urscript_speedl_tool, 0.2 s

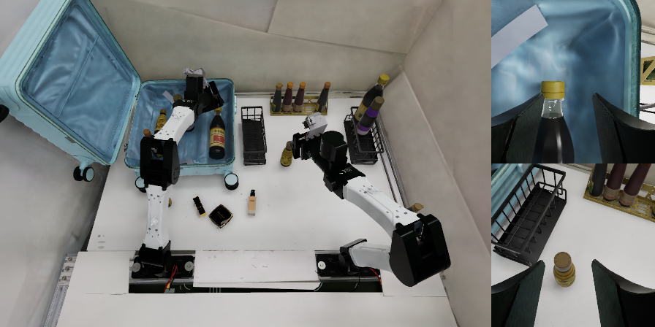R 175 756 531, -39 28 88, 91 -2 41, 54. L -132 840 780, 25 55 79, 91 -42 0, 55. Camera 953, -1 87 50, 100 1 0

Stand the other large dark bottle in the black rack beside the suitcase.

speedl(in_tool([-0.008, -0.003, 0.003, 0.02, -0.03, 0.00]), a=5) # right
rq_move(110) # right
speedl(in_tool([0.000, 0.000, 0.000, 0.00, 0.00, 0.00]), a=5) # left
rq_move(108) # left
